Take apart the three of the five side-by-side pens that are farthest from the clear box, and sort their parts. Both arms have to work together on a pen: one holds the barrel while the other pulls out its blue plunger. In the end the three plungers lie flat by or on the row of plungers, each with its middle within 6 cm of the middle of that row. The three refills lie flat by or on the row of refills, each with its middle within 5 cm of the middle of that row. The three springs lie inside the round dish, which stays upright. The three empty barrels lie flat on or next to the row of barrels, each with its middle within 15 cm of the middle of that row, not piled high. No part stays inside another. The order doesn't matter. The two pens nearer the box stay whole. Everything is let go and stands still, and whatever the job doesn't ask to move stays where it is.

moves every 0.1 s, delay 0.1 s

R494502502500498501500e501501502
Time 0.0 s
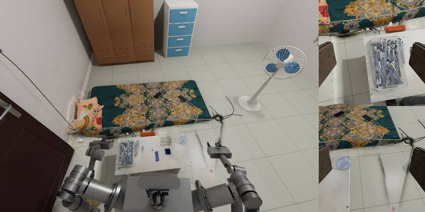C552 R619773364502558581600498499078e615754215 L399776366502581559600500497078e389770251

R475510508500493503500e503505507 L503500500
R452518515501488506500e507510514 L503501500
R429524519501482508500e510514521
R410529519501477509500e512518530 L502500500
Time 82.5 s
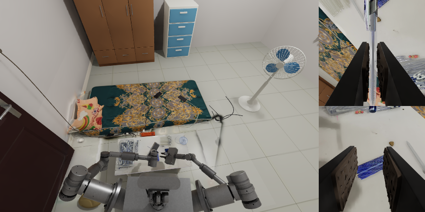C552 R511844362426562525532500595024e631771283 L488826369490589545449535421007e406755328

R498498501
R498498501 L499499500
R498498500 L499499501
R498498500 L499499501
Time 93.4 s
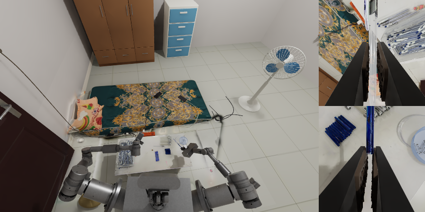C552 R566849380452579538568507573004e649763277 L456802381490588546450535421007e376745332

R510502503498502499497
R510502503498502498497
R512502503498502498497
R514502503498503498497
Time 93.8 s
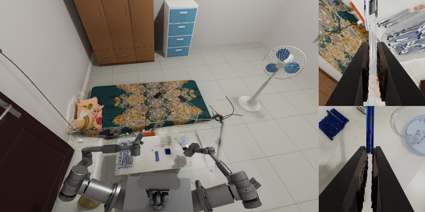C552 R571851381455581537571508570004e650763277 L456802381490588546450535421007e376745332

R514502504498503499497
R514502504498502499497
R514503503498502498497
R511502503498502498497
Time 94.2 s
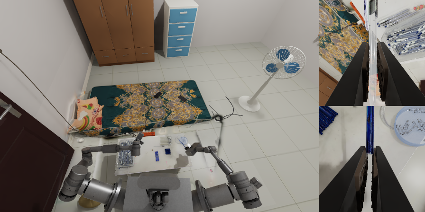C552 R577852382458583536574508567004e651762278 L456802381490588546450535421007e376745332

R512502503498502499497
R513502503498503499497
R512502503498503499497
R511502503498502499497
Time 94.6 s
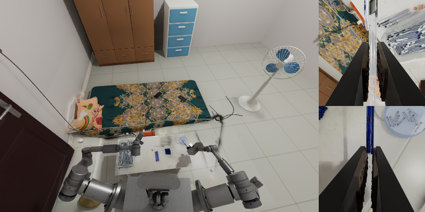C552 R582853383461585535576509564004e652761279 L456802381490588546450535421007e376745332

R511502503
R509501502499501499497
R507501501498502499497
R506501502
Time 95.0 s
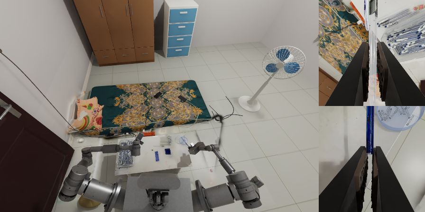C552 R586853384463587533578510562004e653761280 L456802381490588546450535421007e376745332

R506501502499501499497
R506501501
R505501501499501500497
R505501501
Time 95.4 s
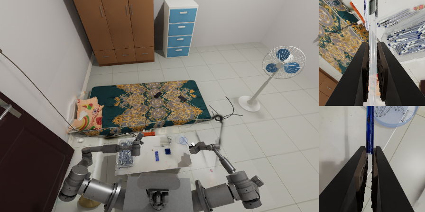C552 R589854384464588533579510560004e653760281 L456802381490588546450535421007e376745332

R505501502499501499497
R504501501
R504500501
R504501501499501500497
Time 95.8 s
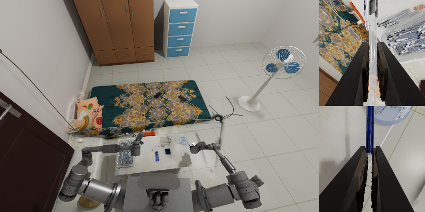C552 R590854385465588532580510559004e653760281 L456802381490588546450535421007e376745332

R504501501
R504501501
R504501501500501499497
R504500501
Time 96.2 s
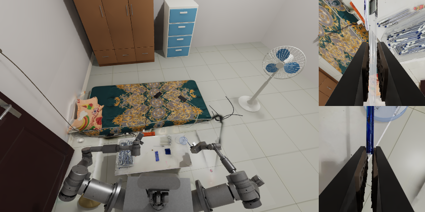C552 R592855385466589531581510558004e654760282 L456802381490588546450535421007e376745332

R503500501499501500497
R504501501
R503500502
hold
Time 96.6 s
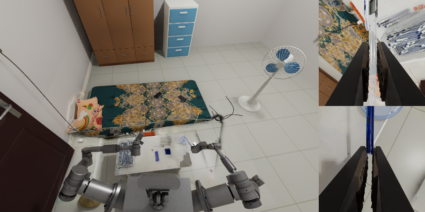C552 R594855385466589531581511557004e654760282 L456802381490588546450535421007e376745332

hold
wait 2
L502502501499499499500e502501500
L508508505499499497500e505503499
L517516510498498495500e511506499
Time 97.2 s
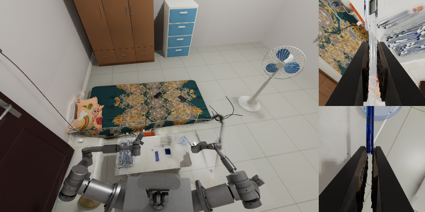C552 R594855385466589531581511557004e654760282 L457803381491589545450535421007e377746332

L524523515497497493500e517509498
L531530518496496491500e521511497
L535535519496494490500e525512496
L538538519495494489500e527513495
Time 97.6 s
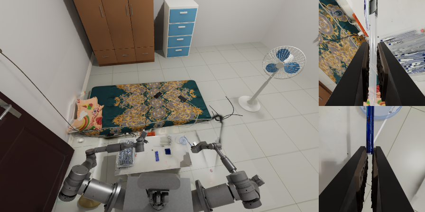C552 R594855386466589531581511557004e654760282 L468814388498592540459536416007e383750330

L539542518495494487500e529513493
L538544517495493487500e530513491
L538547513494492487500e533513490
L535547508494492487500e533511489
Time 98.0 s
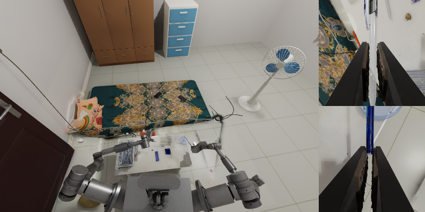C552 R594855386466589531581511557004e654760282 L483834395512594533474535410007e395755327

L532547504495492488500e532510488
L528546500495492489500e531508489
L524544496495492490500e529507489
L520540492495493492500e526505489
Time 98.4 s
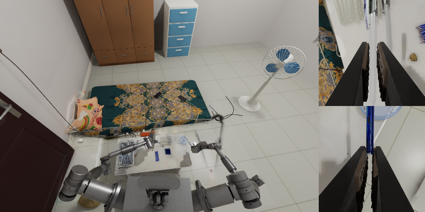C552 R594855386466589531581511557004e654760282 L496854397524593528491531405007e408760322

L518533490496494493500e523504490
L513527490497495495500e518503491
L509519492498497496500e513502493
L505511495499498498500e507501496
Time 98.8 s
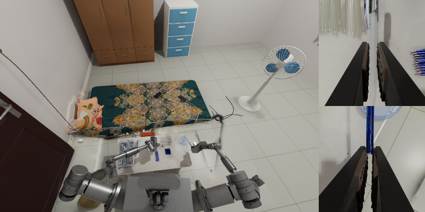C552 R594855386466589531581511557004e654760282 L502868393531592525502526403007e417761318

L503504497e502500499
hold
hold
hold
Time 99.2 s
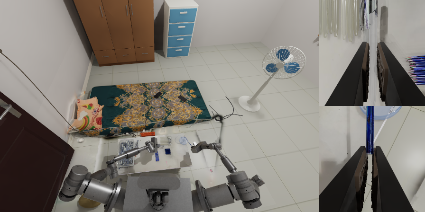C552 R594855386466589531581511557004e654760283 L504870392532592525504525403007e419761317

hold
R501501499494500495497 L500501500
R501502498488500491497 L500502501
R500500501493500494497
R499499502493500495497 L500502500
R500501498488500492497 L500503499
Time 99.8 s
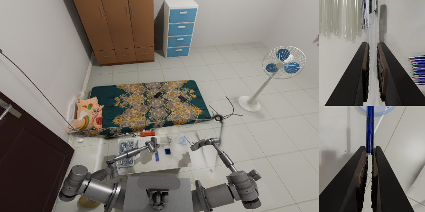C552 R595855386475595520583510555004e652759291 L503870392531592525504525403007e419761317

R499500500493500495497
R498499502493500495497 L500501500
R500500499488500491497 L500502500
R498498502493499494497
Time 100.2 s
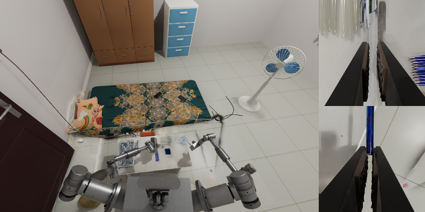C552 R597857384486599505584510553004e647758301 L503871392531592525504525403007e419761317

R498499502493499495497 L501502500
R499500499488500492497 L500503500
R499500500492500495497
R496499502493500495497 L500501500
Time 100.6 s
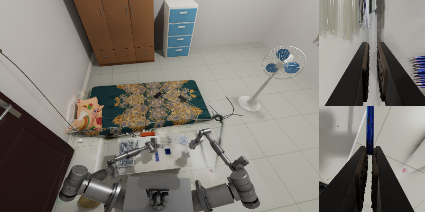C552 R596856384494599491585509552004e639757313 L503872392532592525504525403007e420761317

R498499500489500492497 L500502500e498498504
R499500500493500495497 Le497498504
R497498502
hold
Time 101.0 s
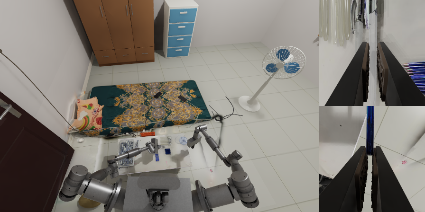C552 R595855385501598481585509551004e632755321 L505873390532592524503524403007e421761318

hold
hold
hold
hold
R500500500501500501497 L500500500500500500510
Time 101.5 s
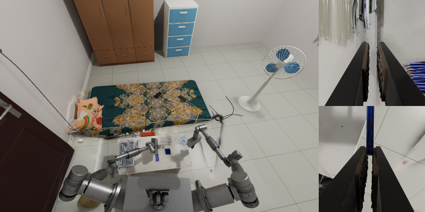C552 R595855385501598481585509551004e632755320 L505873391532592524503524403007e421760318

R500500500503500502497 L501500500500500499510
R500501500509500506497
R499501501513500509497
R503492499513501509497 L500491500
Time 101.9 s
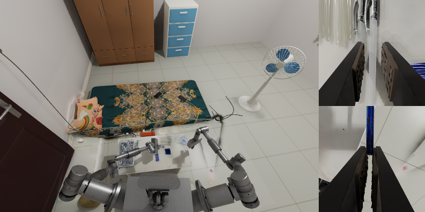C552 R595856385495599490585509553004e638757314 L505872391533591524504525403016e420761318

R502482500513500509497 L500482499
R502480500514500510497 L498480500
R502480499514501510497 L498480500
R502490499508500505497 L499489500493479495500
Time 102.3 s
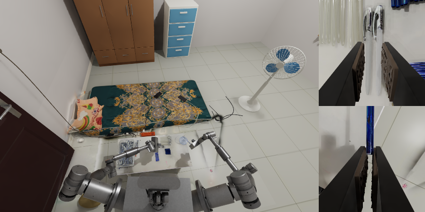C552 R594849385481598511583510554004e650757300 L506865392533591525504525403016e416761318

R502498499 L499498500486459489500
L499501500485455488500
L501500499484455488500
L501500499491475493500
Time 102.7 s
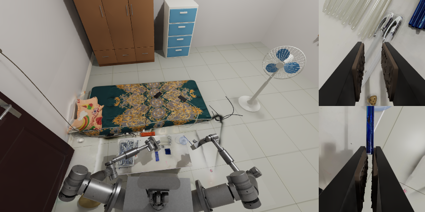C552 R595847385478596515583510555004e654757294 L505862393532591527559502419016e417763314

L501500499498495499500
hold
hold
hold
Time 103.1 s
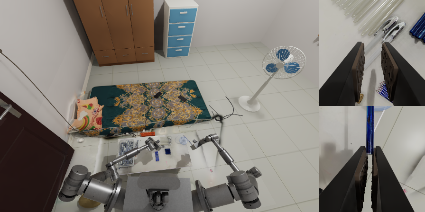C552 R595847385478596515583510555004e654757294 L505863393532591526570496428016e418764313

hold
L496501500500499500500e498501499
L486502501499495503500e496502497
L472503501497489506500e495503496
L460503501497484508500e493504493
L450502503498480510500e491505492
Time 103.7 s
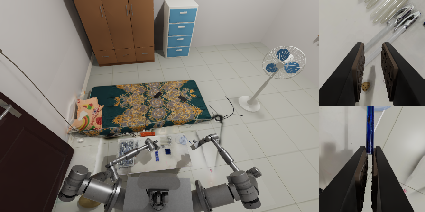C552 R595847385478596515583510555004e654757294 L497864392523594526578499437016e417765312

L442499503498477511500e491505491
L438495504500475511500e491505491
L439493503502474511500e491505491
L442490501503476510500e492504491
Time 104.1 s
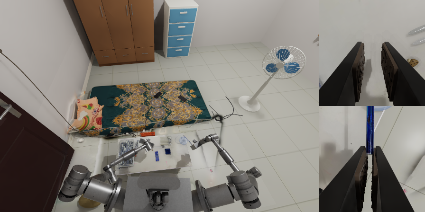C552 R595847385478596515583510555004e654757294 L472863394498596529594512469016e414767308

L450489501504479509500e493504492
L461490500504483507500e495502495
L477494499502491504500e496501497
L492498500501497501500e499500499
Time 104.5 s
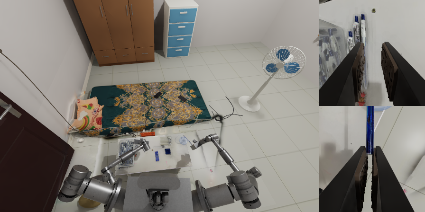C552 R595847385478596515583510555004e654757294 L453858395478593531597524498016e411768305

hold
hold
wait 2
R491505495499502500497e495504499
R468516483498506501497e481513495
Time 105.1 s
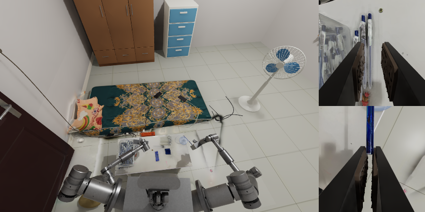C552 R595847385479596516584510554004e652758294 L452858395477592531597524499016e411768305

R442525471497510502497e467522489
R424526463497512502497e456526485
R420520461498512503497e453525482
R426512466499510504497e458519483
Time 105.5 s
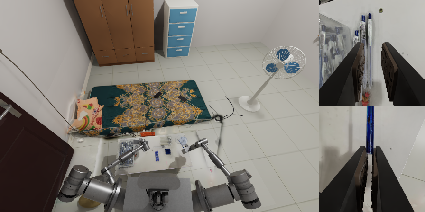C552 R570857373479597516591514539004e640766290 L452858395477592531597524499016e411768305

R454506478499506502497e473511490
R480501491e488504496
R496500499
hold
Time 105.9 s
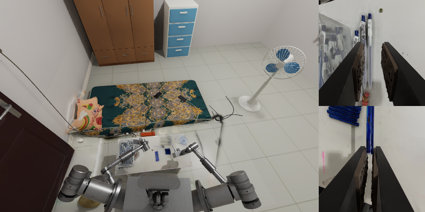C552 R552859366476596516593517533004e628771286 L452858395477592531597524499016e411768305

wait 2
R490504496500502501497e494502497
R464512484500506503497e477507491
R432518470500509505497e457511483
R409517456500510506497e443511478
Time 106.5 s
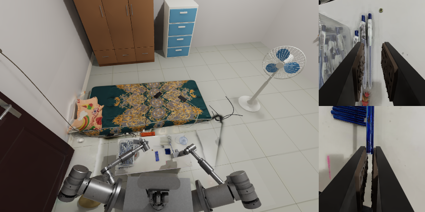C552 R543862362476595519595519526004e622772284 L452858395477592531597524499016e411768305

R404508454500509507497e442507477
R415500459500507508497e450503479
R442497471500504506497e467500485
R476498488e487500494
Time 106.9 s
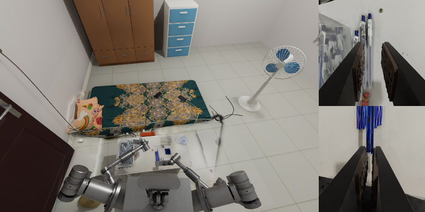C552 R506865345468592522595529514004e601775276 L452858395477592531597524499016e411768305

R496499498
hold
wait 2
R500504500498501499497
R500507500495501499497
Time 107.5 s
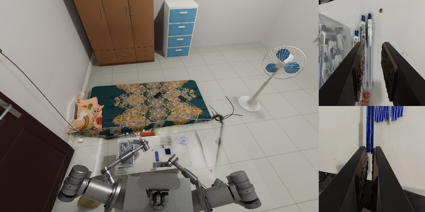C552 R503866343468592521595530513004e598775275 L452858395477592531597524499016e411768305

R500508500494500499497
R499508500495500499497
R500508499495500499497
R499507499494500499497
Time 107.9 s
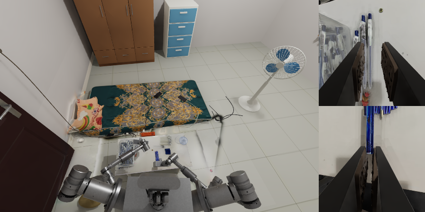C552 R504870343470594514595529510004e596774278 L452858395477592531597524499016e411768305

R500504497496500500497
R500501493
R501500491
R502500490
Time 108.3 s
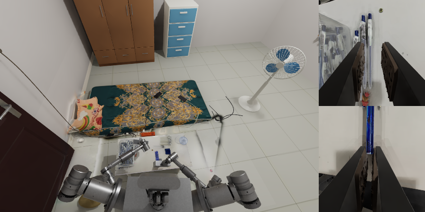C552 R504871341470595510595529508004e595774280 L452858395477592531597524499016e411768305

R502499491
R502499491
R501498490
R502497489
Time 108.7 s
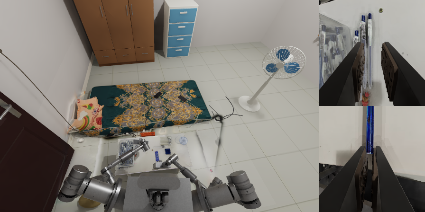C552 R504871337469595510595530508004e596775276 L452858395477592531597524499016e411768305

R501498494
R501479498
R500458500
R501474500
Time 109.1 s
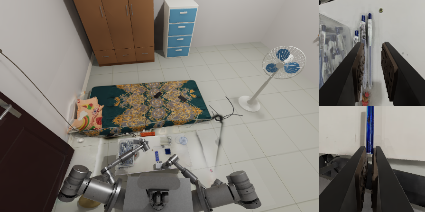C552 R504864335470595509595529509004e598775274 L452858395477592531597524499016e411768305

R501495500
R501501500
hold
hold
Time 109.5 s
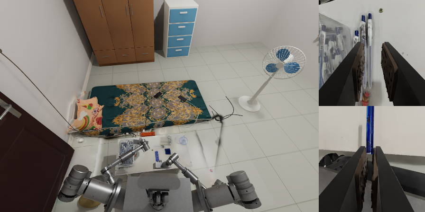C552 R504859335469595510595530509004e599775274 L452858395477592531597524499016e411768305

hold
R501500500500498499497e500500502
R503501503502493499497e503500507
R505503506504486498497e507500514
R508504510505480497497e510499520
R511503514505477497497e512498525
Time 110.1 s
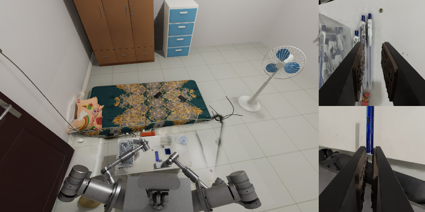C552 R506860337470595509593527524004e601775277 L452858395477592531597524499016e411768305

R514503516506475497497e513497527
R516504519507473496497e514496528
R516503520506474496497e513495529
R515501520505477497497e512494527
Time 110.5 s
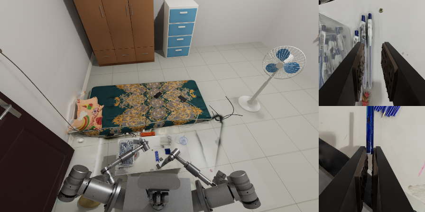C552 R511861343472596506577518561004e606774288 L452858395477592531597524499016e411768305

R515500518505481497497e511494522
R511500514504485498497e508495517
R506500509502491499497e504497510
R503500504e501499504
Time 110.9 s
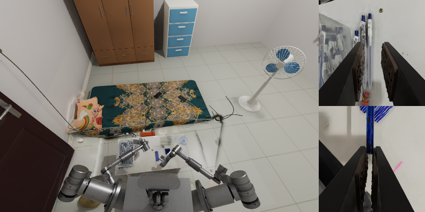C552 R516862350475597505559511580004e610771296 L452858395477592531597524499016e411768305

hold
hold
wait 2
R501501502500499499497e500499502
R504503506501494499497e501498506
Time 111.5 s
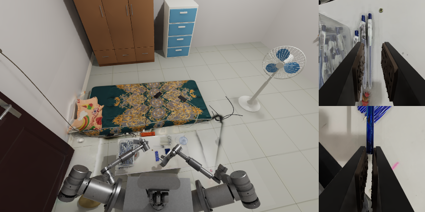C552 R517862350475597505558511581004e610771298 L452858395477592531597524499016e411768305

R508506511503489499497e504496511
R513509517504485498497e505494517
R516510523504482497497e504492521
R519510528505480496497e504490524
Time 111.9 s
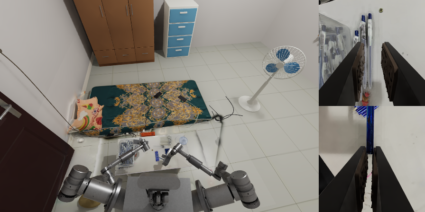C552 R521865355477597504541506591004e612769303 L452858395477592531597524499016e411768305

R522509532505480496497e505489524
R523507535505480497497e505488524
R523504537505482497497e506488523
R523502536505484497497e505488521
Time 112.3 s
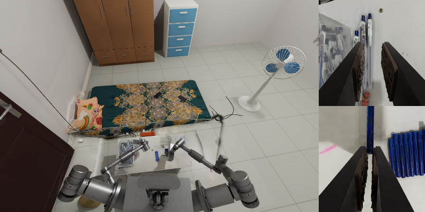C552 R530868369481598505511497599004e614765313 L452858395477592531597524499016e411768305

R519500531505486497497e504490517
R515499525504490498497e503492513
R509499515502495499497e502495508
R503499505e500498503
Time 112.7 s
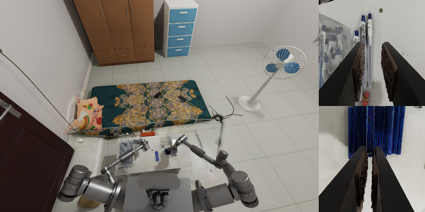C552 R538869380483598508492491599004e615761319 L452858395477592531597524499016e411768305

hold
hold
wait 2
R500504500e498501500
R500510500e494501499
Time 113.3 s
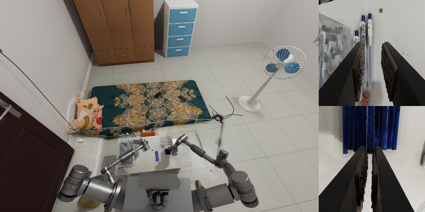C552 R539869382483598508492491599004e616760320 L452858395477592531597524499016e411768305

R500511500e494502499
R499505500e497501499
hold
hold
